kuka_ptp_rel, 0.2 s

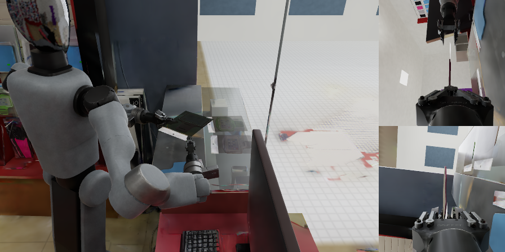R joints -135 35 58 110 120 -24 -44, 339 -323 104, 81 59 3, 9 -7 -99, 37. L joints 24 -57 41 -85 50 -31 -20, 449 -182 105, 6 -99 8, 9 -7 -99, 2. Camera -588 -895 765, 75 46 -48, 53 -85 0

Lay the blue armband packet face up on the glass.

R: PTP_REL {A1 3.79, A2 -3.91, A3 -4.22, A4 0.90, A5 3.07, A6 3.73, A7 3.04}
R: GRIP(23.7)
L: GRIP(0.0)
